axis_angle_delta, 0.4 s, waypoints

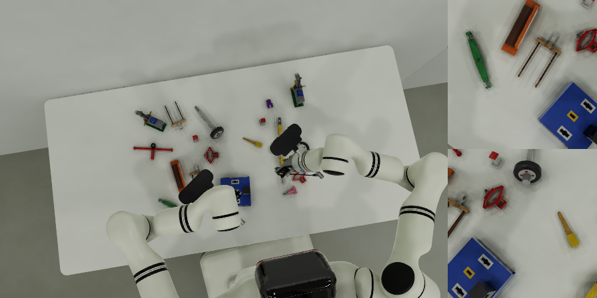R 327 -116 164, 12 22 -97, 50 -85 -13, 29. L 257 73 211, 7 -3 -100, 50 -87 6, 60. Camera 222 81 1385, 16 -3 -99, -25 -97 -1

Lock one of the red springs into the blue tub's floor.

right position: 4.9 6.8 -6.7; rotation: 0.30 -0.38 0.88 27.1; gripper: 2.9
left position: -1.6 -3.9 -2.5; rotation: -0.12 0.04 0.99 24.9
